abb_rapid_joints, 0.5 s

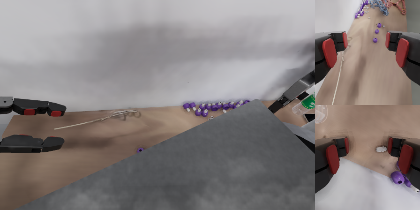R joints 130 1 23 70 101 -65 -30, 258 -844 17, 0 0 -100, -9 100 1, 106. L joints -138 -54 117 -92 -102 96 57, 471 189 309, -13 -78 -61, -98 19 -4, 106. Torso joints 582. Base. Head -25 55. Camera 126 -28 778, 50 -22 -84, -42 -91 -1
T_ROB_R: MoveAbsJ [129.9,1.5,22.6,69.7,101.3,-65.0,-29.6], vmax, fine, tool0;
T_ROB_R: g_MoveTo 106.0;
T_ROB_L: MoveAbsJ [-137.8,-54.1,116.8,-91.7,-101.7,96.0,56.6], vmax, fine, tool0;
T_ROB_L: g_MoveTo 106.0;
Set_torso [582.0];
Set_base [0.0,0.0,0.0];
Set_head [-25.0,55.0];

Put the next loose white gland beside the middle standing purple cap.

T_ROB_R: MoveAbsJ [130.0,1.5,22.9,70.9,100.4,-65.2,-27.9], vmax, fine, tool0;
T_ROB_L: g_MoveTo 105.6;
Set_head [-24.9,54.8];
